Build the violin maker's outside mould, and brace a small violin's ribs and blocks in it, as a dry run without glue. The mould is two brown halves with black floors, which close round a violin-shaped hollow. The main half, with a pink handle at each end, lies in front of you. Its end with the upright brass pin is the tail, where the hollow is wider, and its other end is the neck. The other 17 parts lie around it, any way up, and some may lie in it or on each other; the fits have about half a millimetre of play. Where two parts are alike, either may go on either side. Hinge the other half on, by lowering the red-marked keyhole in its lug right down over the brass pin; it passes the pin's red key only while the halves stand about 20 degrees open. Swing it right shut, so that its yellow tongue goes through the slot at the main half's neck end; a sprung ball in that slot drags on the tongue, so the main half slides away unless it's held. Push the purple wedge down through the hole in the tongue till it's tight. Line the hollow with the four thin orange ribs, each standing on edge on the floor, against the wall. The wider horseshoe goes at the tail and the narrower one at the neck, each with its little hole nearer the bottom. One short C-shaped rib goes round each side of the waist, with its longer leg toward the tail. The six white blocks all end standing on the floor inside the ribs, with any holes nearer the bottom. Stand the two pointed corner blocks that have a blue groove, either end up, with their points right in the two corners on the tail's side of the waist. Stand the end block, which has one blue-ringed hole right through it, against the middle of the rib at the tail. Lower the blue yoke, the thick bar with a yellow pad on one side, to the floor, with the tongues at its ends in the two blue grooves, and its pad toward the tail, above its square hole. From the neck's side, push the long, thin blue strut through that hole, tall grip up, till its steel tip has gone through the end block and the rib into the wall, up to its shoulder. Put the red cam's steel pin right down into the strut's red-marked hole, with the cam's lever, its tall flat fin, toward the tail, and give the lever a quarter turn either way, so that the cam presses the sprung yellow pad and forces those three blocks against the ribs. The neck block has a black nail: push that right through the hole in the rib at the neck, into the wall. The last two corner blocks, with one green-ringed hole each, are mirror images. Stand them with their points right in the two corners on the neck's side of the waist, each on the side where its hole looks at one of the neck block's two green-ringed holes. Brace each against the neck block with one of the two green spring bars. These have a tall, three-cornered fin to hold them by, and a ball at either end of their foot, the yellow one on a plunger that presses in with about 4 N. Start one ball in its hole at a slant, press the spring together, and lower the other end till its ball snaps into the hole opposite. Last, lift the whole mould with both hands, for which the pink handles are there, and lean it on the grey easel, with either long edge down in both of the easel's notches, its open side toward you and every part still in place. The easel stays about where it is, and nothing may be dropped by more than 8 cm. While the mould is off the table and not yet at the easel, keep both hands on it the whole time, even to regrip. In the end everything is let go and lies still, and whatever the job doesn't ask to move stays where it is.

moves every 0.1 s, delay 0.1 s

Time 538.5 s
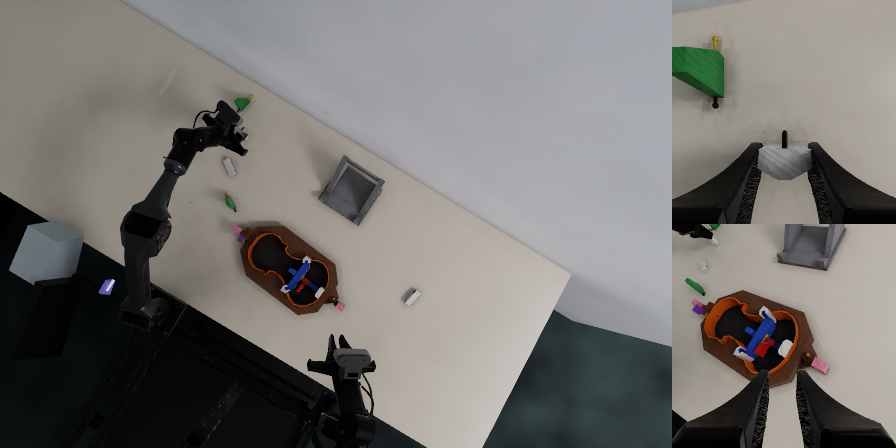C585 R499767203481571567593536489020 L425817348536587534572498431035

R493499508495507516500 L520486471489494490490
R493500508495507516500 L521484469488493489490
R494500510494508517500 L521483467486492489490
R494499509495507514500 L517485470488493490490
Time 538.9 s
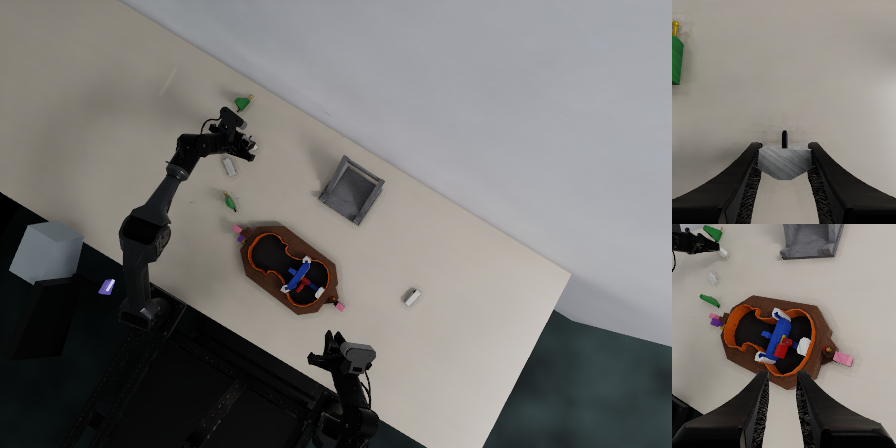C585 R497767205474570566583551479020 L432815340542586528576482438035

R494499509495507515531 L519483467487493490490
R493500510494508517531 L521483464485493489490
R493499509495506515518 L517485469487494491490
R492499510494506516500 L519483466486494490490
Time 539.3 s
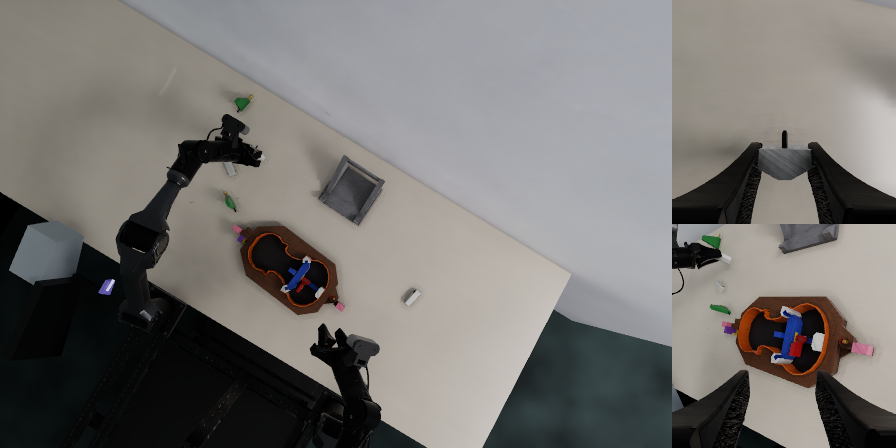C585 R496767208468569565571563468049 L438811331549585521579467448035

R491500511494507517500 L519482463485493490490
R493500509494506514500 L516484467487494491490
R492500510494506515500 L517483465485493491490
R492499511493507517500 L518482462484493490490
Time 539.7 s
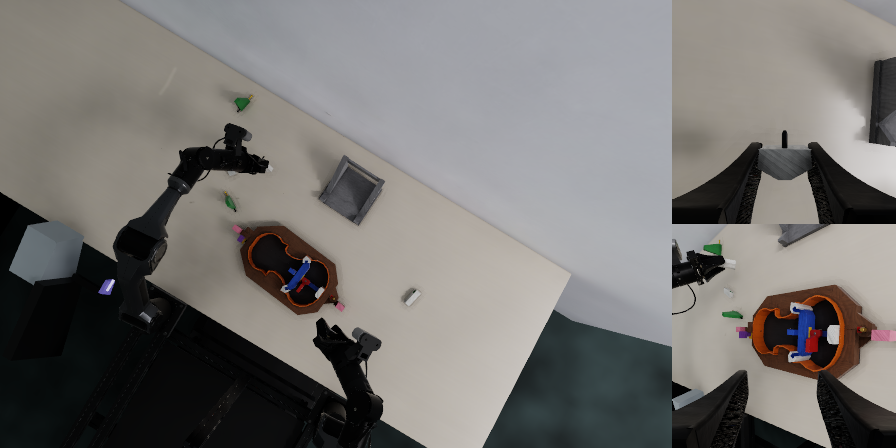C585 R494768211462567564557571459050 L444808322555583514580454460035

R492499510494505515500 L514484467486494491490
R491499510494506516500 L515483464485494491490
R491499511493506517500 L516482461484494491490
R492499509494505514500 L513484466486495492490
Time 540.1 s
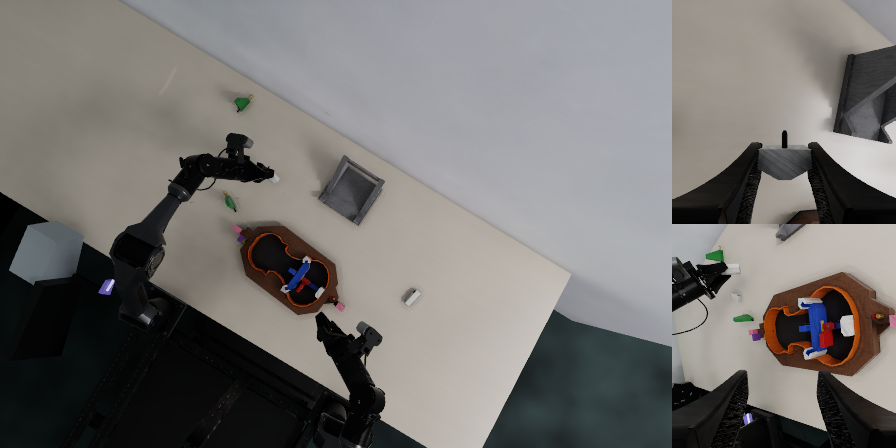C585 R492768214457564563542576451050 L449804313560579508578443474035

R492500510493505515500 L514482463485495492490
R491500512492506517500 L515480460483494491490
R492500510493505514500 L512483466485495493490
R492499511493506515500 L512482464484495492490
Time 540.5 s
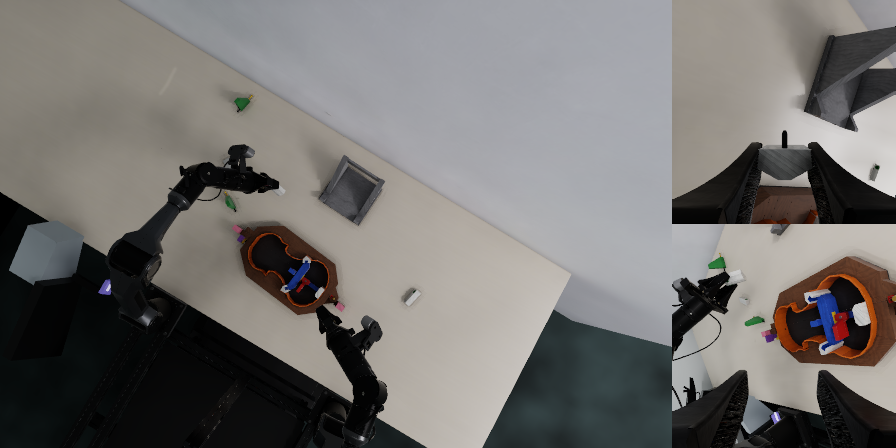C585 R491768217453562563525578443050 L453800303566575502575435490035

R491499512492506517500 L512481461483494492490
R492500510493505514500 L509483467486496493490
R492500511493505515500 L511481463484495493490
R491500512492506517500 L511480460482495492490
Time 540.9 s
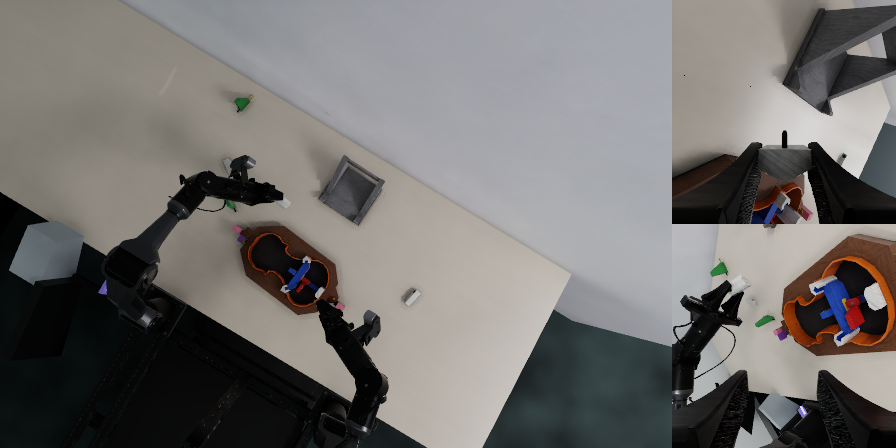C585 R489768220449558563508576436050 L457797294570571496571430506035

R492500510493504514500 L508483466485496494490
R492500512492505515500 L509481464483496493490
R491500514491506517500 L509480460481495493490
R492500511493504514500 L507483467485496494490
